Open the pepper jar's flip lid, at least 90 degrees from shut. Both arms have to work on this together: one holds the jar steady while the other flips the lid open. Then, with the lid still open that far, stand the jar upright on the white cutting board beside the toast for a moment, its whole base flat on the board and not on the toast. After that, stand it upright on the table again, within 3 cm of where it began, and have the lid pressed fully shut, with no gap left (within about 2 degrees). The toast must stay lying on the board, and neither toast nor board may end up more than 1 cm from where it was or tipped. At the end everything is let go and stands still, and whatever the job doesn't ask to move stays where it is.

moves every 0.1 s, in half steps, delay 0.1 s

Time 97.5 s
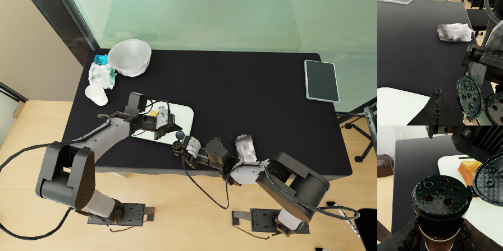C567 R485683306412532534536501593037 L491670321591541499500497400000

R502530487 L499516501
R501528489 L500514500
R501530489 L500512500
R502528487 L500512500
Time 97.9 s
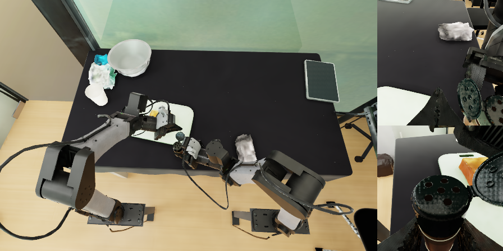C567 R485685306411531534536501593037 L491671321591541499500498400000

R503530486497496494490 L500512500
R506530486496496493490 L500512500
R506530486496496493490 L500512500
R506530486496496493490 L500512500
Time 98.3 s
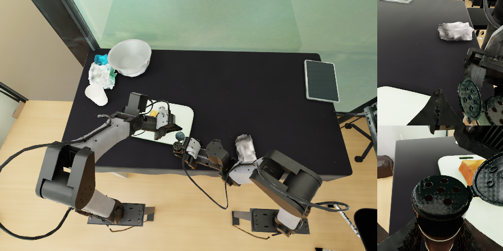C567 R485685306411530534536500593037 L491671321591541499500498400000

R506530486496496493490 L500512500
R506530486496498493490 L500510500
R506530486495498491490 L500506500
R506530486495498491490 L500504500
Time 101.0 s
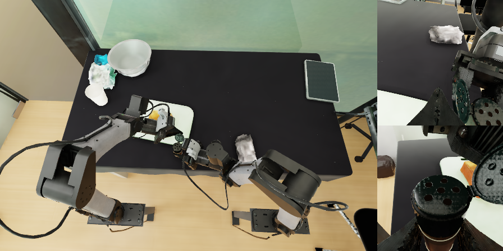C567 R484685305410529534535499594037 L492671316592537492496488401000

R507528493492500491490 L481440461468498497500
R507528493492500491490 L481452461463498501500
R507528493493500493490 L481462461459496502500
R507528493493500493490 L481470458455496504500
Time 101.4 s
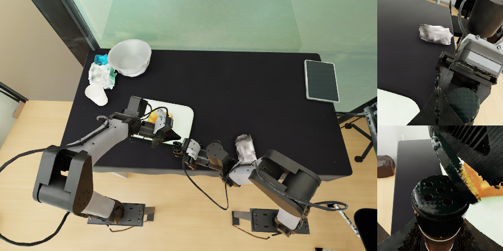C567 R484685305410529534535499594037 L490669310591538485497470405000

R507526493493500493490 L481476458452496503500
R509526495492500491490 L479476457450496505500
R509528498490502492490 L479482454449496506500
R509526498490502492490 L482496468462498505500
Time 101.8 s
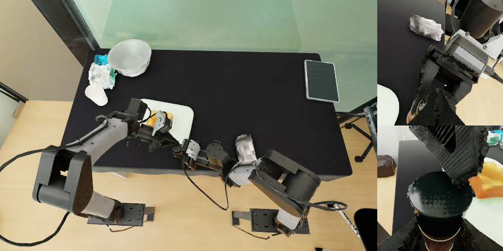C567 R484685305410529533534498594037 L488668304590537479499453412000

R509524498492502494490 L485508484476498503500
R509526498493502493490 L487518495484498501500
R509526498492502491490 L487526498490498504500
R509526498492502491490 L486534499493498507500
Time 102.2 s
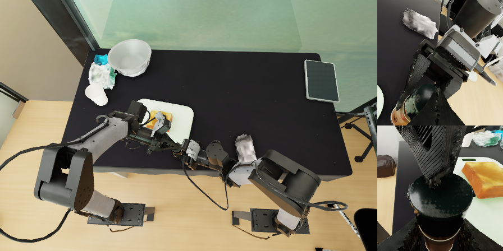C567 R484685305410529533534498594037 L488668303591533476498445417000

R509526498490502492490 L485534498495500510500
R509524498492502494490 L483542496497500511500
R509524498492502494490 L483546496497500514500
R509526498493500493490 L482552495497500514500
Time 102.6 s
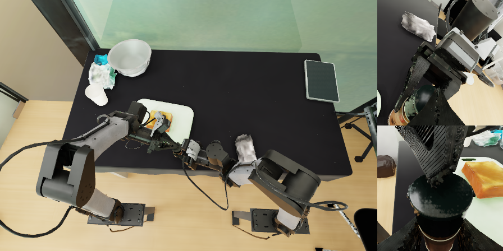C567 R484685305410529533534498594037 L488668303593529476497443418000

R509526498492500491490 L482558495496500517500
R509526498492500491490 L482562495496502517500
R509526498493500493490 L482562492499502520500
R509524498493500493490 L482562492499502523500
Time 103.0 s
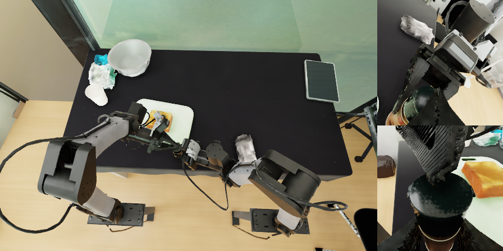C567 R484685305410529533534499594037 L488668303594525476495441420000

R509524498493500493490 L480564493502502526500
R509526498493500493490 L479564492502502526500
R509526498493500493490 L479564492502502526500
R509526498493500493490 L481564491502502526500
R509526498493500493490 L481564491500502527500
R510526496493500493490 L481564491500502527500
R509526498493500493490 L483532494503502527500
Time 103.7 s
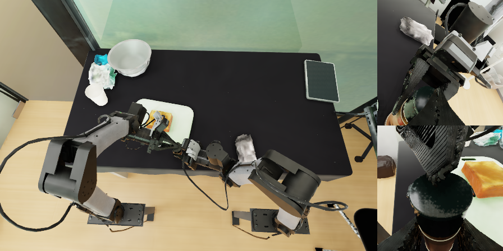C567 R484685305410529533534499594037 L488668303594524476495441420000

R509526498493500493490 L487502498504502526500
R510526496493500493490 L490464498507502526500
R509526498493500493490 L493424498506502524500
R510526496493500493490 L497388497502502517514
R510526496493500493490 L499360493498500510506
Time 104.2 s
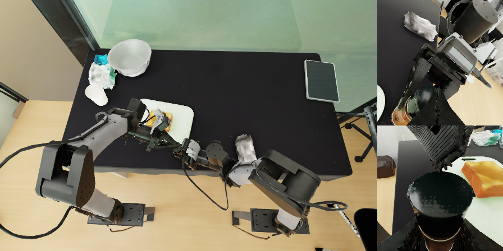C567 R484685305410529533534499594037 L487664305591533476499444417001

R509526498493500493490 L486368488494500505516
R509526498493500493490 L471382483491498505511
R500498503495500494520 L466410480487498504523
R491468508497500497520 L463428480489500502514
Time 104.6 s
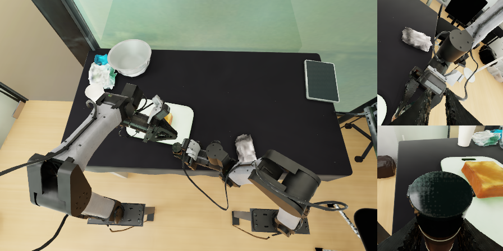C567 R484685305410529533534499594037 L487647307590536476500445416021

R491470508497500497540 L467448481491500502512
R485442513507500507529 L474458483491500502506
R492420515513500515520 L482472486491500502532
R501408513516500518506 L485478489493500501529
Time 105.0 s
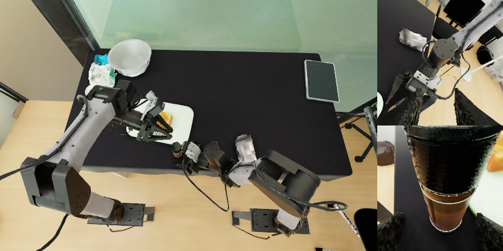C567 R487694302415543529535505594083 L484641305590536475501443418043

R512388513518502519506 L488482492496498501540
R524378511518502519505 L487482495497498500529
R525370510518500519505 L489480497499498499517
R528370510516500518500 L489480497
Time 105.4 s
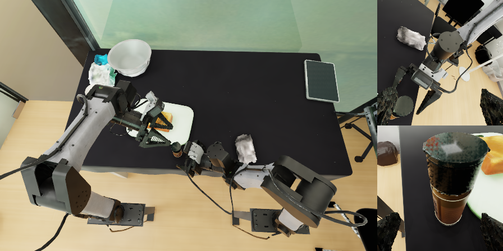C567 R490687300414542529534504594091 L484641305590536474500442419092

R531380507515500516500 L489480497
R530390503513500515500 L489480497
R522406504512500513500 L489480494
R513418505512500513500 L492480494
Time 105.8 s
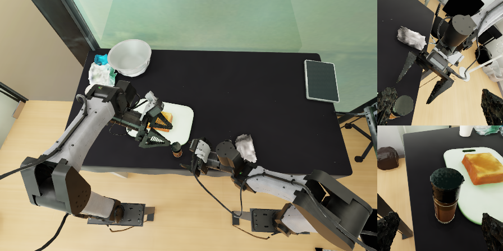C567 R495676298413540530534504594093 L483641305590536475501442419093

R505430509512500513500 L496484493
R502436514512500513500 L496484493
R501436516513500515500 L497484494
R498430518516500518500 L497484494
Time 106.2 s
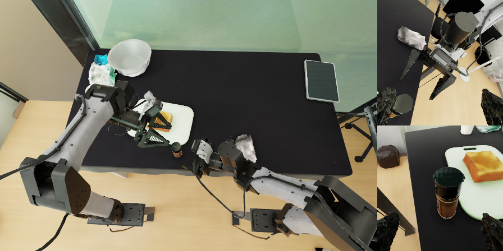C567 R496676297414543529534505594093 L483641305590536475501441419093

R496426520518500519500 L497486494
R496424520518500519500 L497486494
R496424520519502518500 L497486494
R496424520519502518500 L497486494
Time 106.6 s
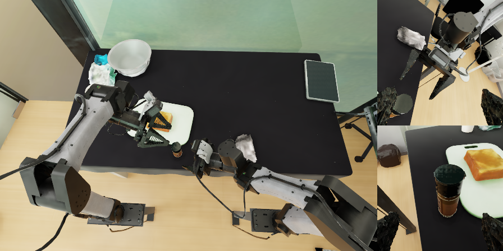C567 R497677297414543528534506594093 L483640305590536475501441419093

R495424521519502518500 L497486494
R495424521520502519500 L499486496
R495422521519502521500 L499488496
R495422521519502521500 L500490497
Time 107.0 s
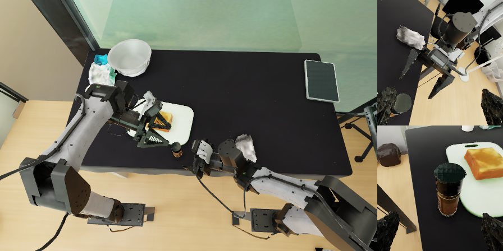C567 R497677297414544528534506594093 L483640304590536475501441420093

R495422521519502521500 L500490497
R495422521519502521500 L500490497
R495422521519502521500 L500490497
R493428520518502519500 L500490497
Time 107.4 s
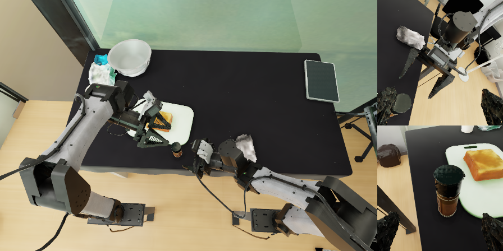C567 R497674298414541529534505594093 L483640304590536474501440420093

R492444515516500515500 L500490497
R491462511512500510500 L499492499
R492470510508500509500 L499492499
R492472510508500509500 L499494499
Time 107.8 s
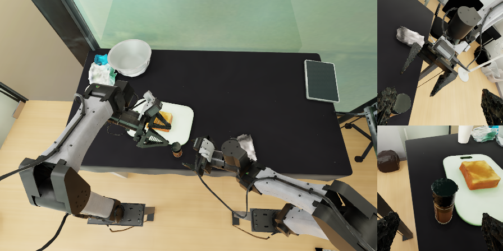C567 R497671298413538531534503594093 L483639304590536475501441420093

R492472510508500509500 L501494499
R492472510508500509500 L501496499
R492472510508500509500 L501496499
R492472510508500509500 L501496499
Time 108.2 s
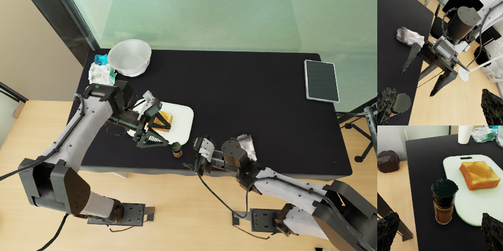C567 R497670299412537531534503594093 L483639304590536475501441419093

R494476508507500507500 L501496499
R493478507505500506500 L501496499
R494480505505500506500
R494480505505500506500
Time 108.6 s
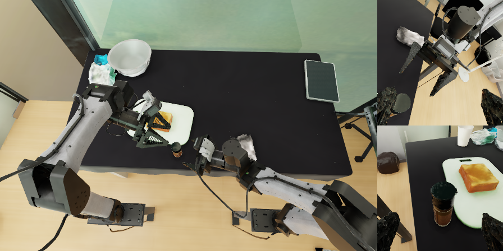C567 R497670299412536531534502594093 L483639304590536475501441419093

R493480507505500506500
R494480505505500506500
R494480505505500506500
R494482505504500504500
R494482505504500504500
R494482505504500504500
R494482505504500504500
R494482505504500504500
R494482505504500504500
R494482505504500504500
R494482505504500504500
R494484505504500504500
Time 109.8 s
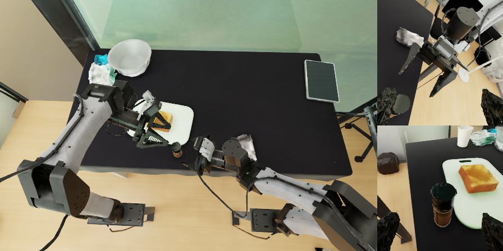C567 R496669299412535531534502594093 L483639304590536475501441419093

R496488504
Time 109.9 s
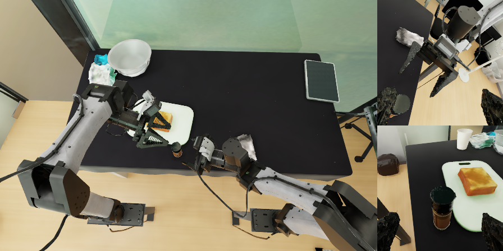C567 R496668299412535532534502594093 L483639304590536475501441419093

done
